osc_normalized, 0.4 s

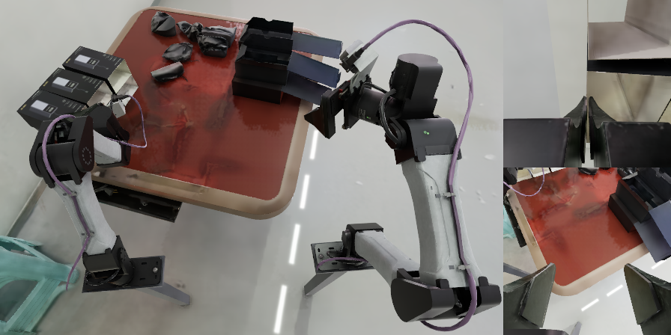R 256 -214 353, 70 63 -32, 67 -75 -1, 87. L 452 486 144, 64 77 1, 0 1 -100, 2. Camera -166 -35 861, 48 -2 -88, -8 -100 -2

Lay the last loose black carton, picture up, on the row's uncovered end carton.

[0.000, 0.000, 0.000, 0.000, 0.000, 0.000, -1.00, 0.003, -0.001, 0.004, 0.009, 0.005, -0.003, 0.04]
